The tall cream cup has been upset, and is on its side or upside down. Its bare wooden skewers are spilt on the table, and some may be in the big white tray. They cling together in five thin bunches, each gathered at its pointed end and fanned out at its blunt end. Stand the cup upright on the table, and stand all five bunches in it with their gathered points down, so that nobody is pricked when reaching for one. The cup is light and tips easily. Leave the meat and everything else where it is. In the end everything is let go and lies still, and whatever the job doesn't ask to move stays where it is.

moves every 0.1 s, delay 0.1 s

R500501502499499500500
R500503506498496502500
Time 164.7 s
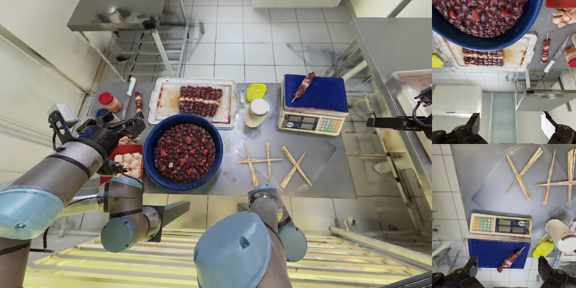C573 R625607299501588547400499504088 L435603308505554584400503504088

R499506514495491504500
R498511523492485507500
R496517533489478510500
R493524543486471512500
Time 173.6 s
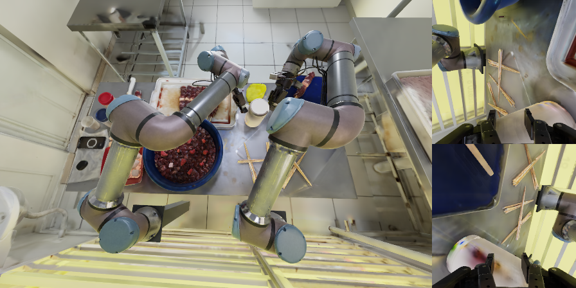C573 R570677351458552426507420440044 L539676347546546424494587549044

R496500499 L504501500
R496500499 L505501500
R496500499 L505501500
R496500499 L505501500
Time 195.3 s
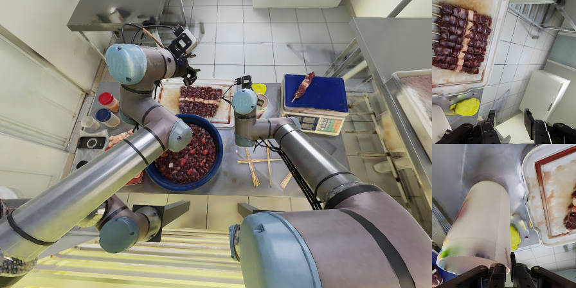C573 R545666362528576558410500544008 L483616367537564567477436574044

R497504499507503496492
R498503499505502497492
R499504500503502498492
R500504500
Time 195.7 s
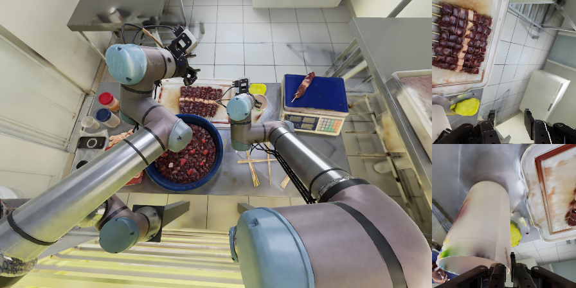C573 R545666361532572562411500546008 L483616367537564567477436574044

R500505500
R500506500
R500506500
R500506500
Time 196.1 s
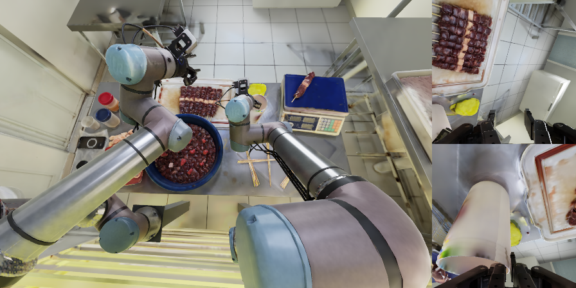C573 R545667361533571562412500547008 L483616367537564567477436574044

R500506500
R500505500
R500504500
R500503500
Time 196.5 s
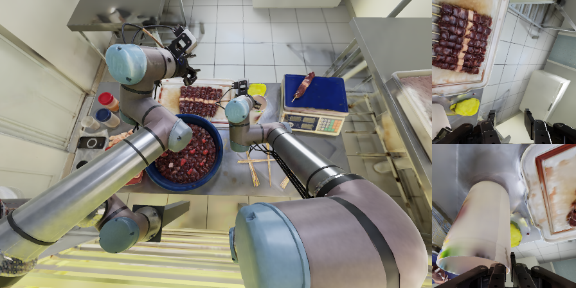C573 R545668361533571562412500547008 L483616367537564567477436574044

R500503500
R500502500
hold
hold
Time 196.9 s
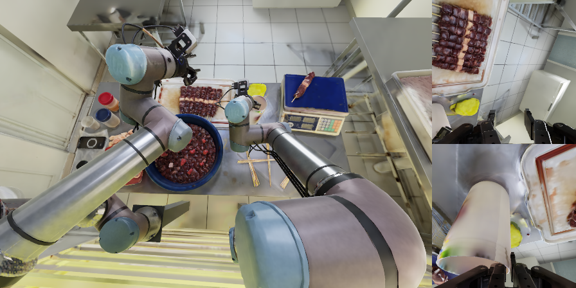C573 R545668361533571562412500547008 L483616367537564567477436574044

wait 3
R500502500
R500504500
R500504500
R500503500
R500502500500500500524
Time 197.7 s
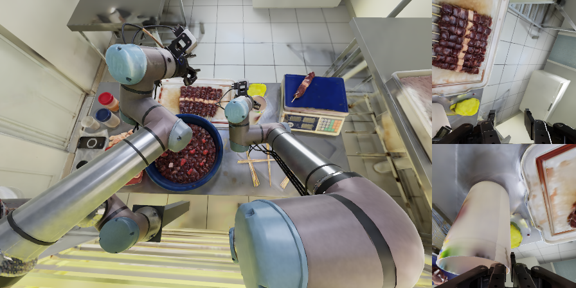C573 R545669361533571562412500548008 L483616367537564567477436574044

R500501499500500500524
R500501499500500500524
R500500498500500500524
R497481493500500500530
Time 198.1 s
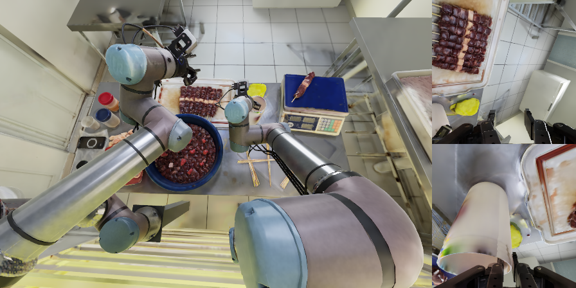C573 R545669361533571562412500547021 L483616367537564567477436574044

R494462488500500500515
R492439484500500500512
R490423482500500500512
R492436485
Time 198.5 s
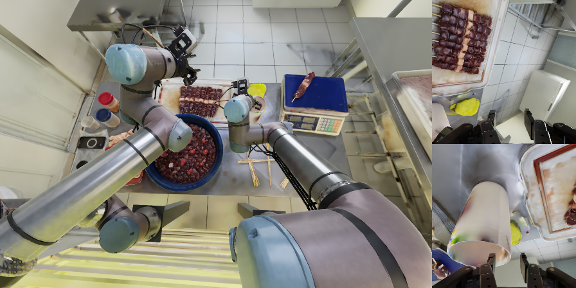C573 R543662359534571562412500548042 L483616367537564567477436574044

R495453489
R497472493
R499485497
R499492499
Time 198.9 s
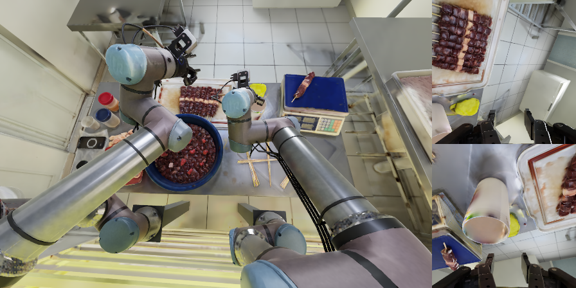C573 R542650356534571562412500548044 L483616367537564567477436574044

R500495500
R500497500
hold
hold
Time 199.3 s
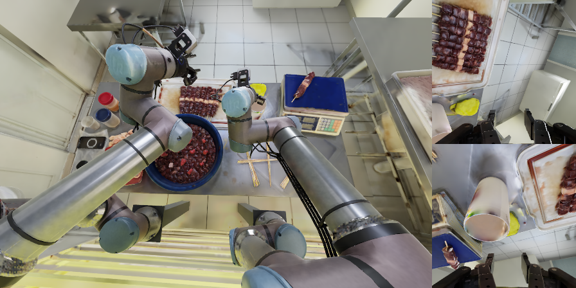C573 R542648356534571562412500548044 L483616367537564567477436574044

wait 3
R500501500500499499500
R500504498498497498500
R500507495496495496500
R500512490493492494500
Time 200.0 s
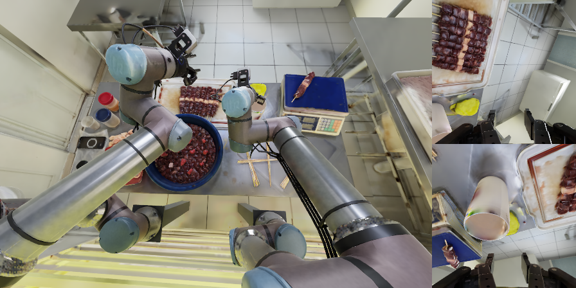C573 R542648356533571562412501547044 L483616367537564567477436574044

R500516486490489492500
R500520482487485490500
R500524477484482488500
R500527473482478486500
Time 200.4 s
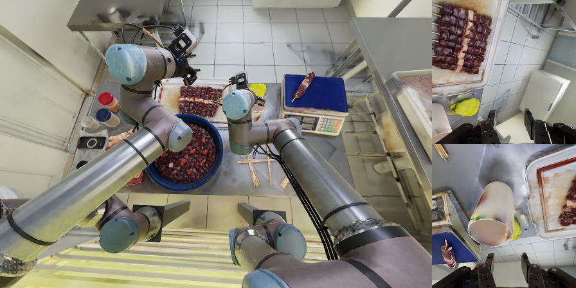C573 R542652353533573560408510539044 L483616367537564567477436574044

R500531469480475485500
R500534466478472484500
R500536462476469483500
R499538458475467483500
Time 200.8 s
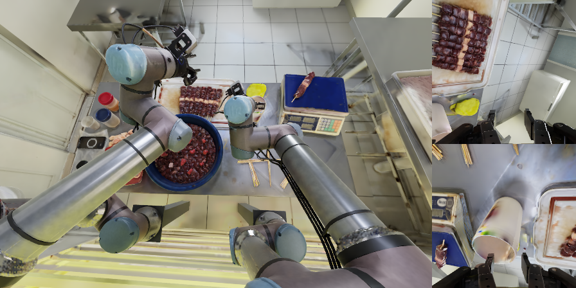C573 R542659346531579554405526517044 L483616367537564567477436574044

R499539455473465483500
R499540452473463484500
R499541449472461484500
R499541447472460486500
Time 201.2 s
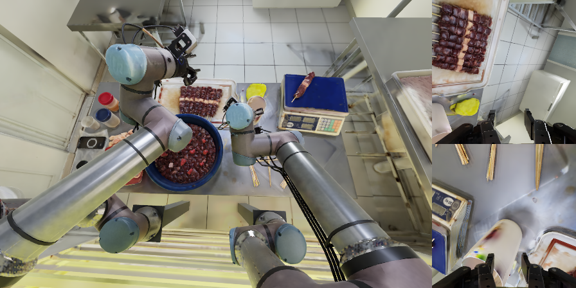C573 R541668336529585544410539482044 L483616367537564567477436574044

R498540445472458487500
R498539444472458488500
R498538443473458490500
R498537443473458491500
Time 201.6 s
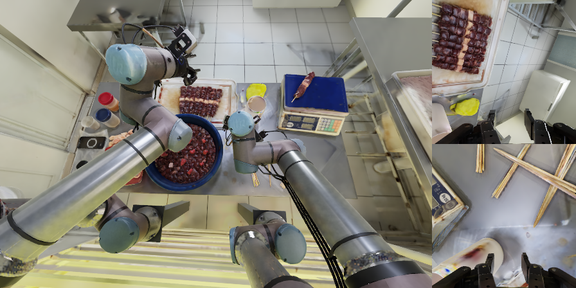C573 R541678323525591533427540444044 L483616367537564567477436574044

R498535443474459493500
R498533444475460494500
R498531445477462496500
R497528447478464497500
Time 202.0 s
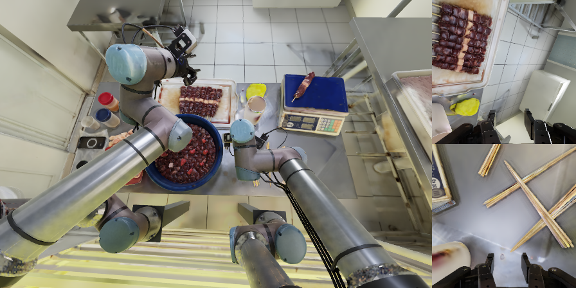C573 R540686310523595520455529416044 L483616367537564567477436574044

R497526450480466499500
R497523454481469500500
R498520458483472500500
R498517463486475501500
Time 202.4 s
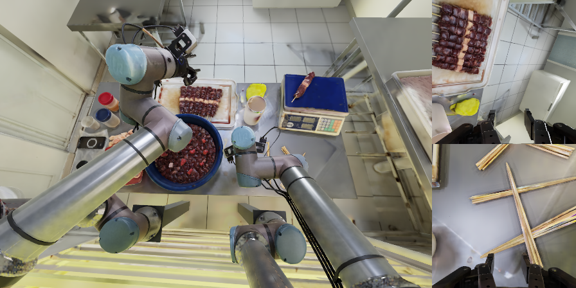C573 R539693298520598510482514403044 L483616367537564567477436574044

R498514469488479501500
R499511475491483501500
R499508482493488501500
R499505488495493500500
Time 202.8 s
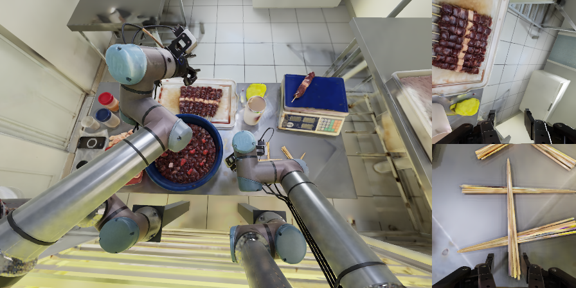C573 R539696290518598503500503400044 L483616367537564567477436574044

R500503492497496500500
R500502495
R500501497
R500501498
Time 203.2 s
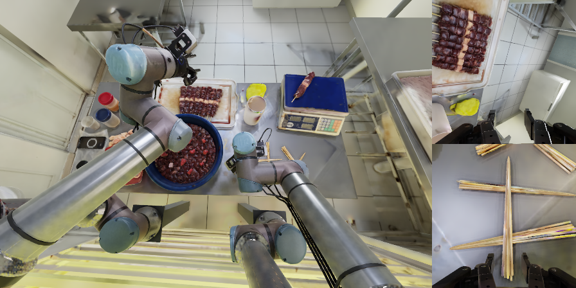C573 R539697288518598501505500400044 L483616367537564567477436574044

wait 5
R499509501
R497526502
R496534501500501500500
R496530501
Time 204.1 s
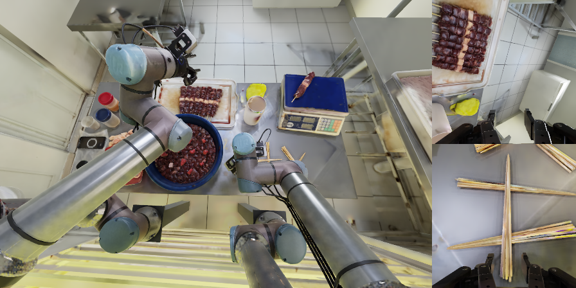C573 R539699288518598501505500400044 L483616367537564567477436574044

R497522500
R498513500
R499507500
R500503500
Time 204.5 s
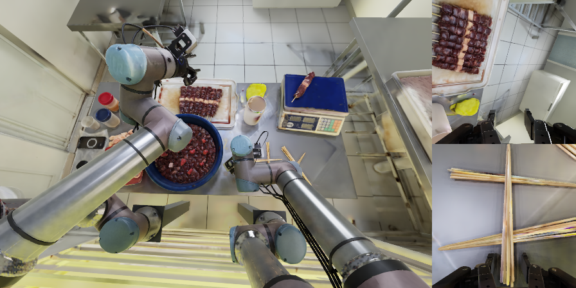C573 R538705288518598501504500400044 L483616367537564567477436574044

R500502500
hold
hold
hold
